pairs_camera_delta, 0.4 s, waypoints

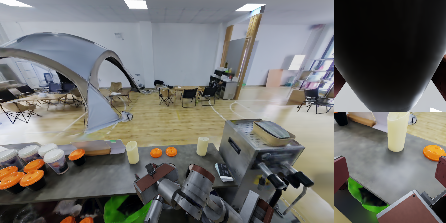R -101 281 536, -52 14 84, 80 -28 54, 84. L 19 344 667, 35 -41 84, -94 -15 31, 67. Base. Camera 678, 0 -90 -44

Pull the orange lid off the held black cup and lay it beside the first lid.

R: position x=+0 y=+0 z=+0 rotation rx=+0.0 ry=+0.1 rz=+0.0 | L: position x=+18 y=+0 z=+5 rotation rx=+0.5 ry=+2.3 rz=+1.4 grip=-2 | base forward=+0 left=+0 turn_left=+0.0
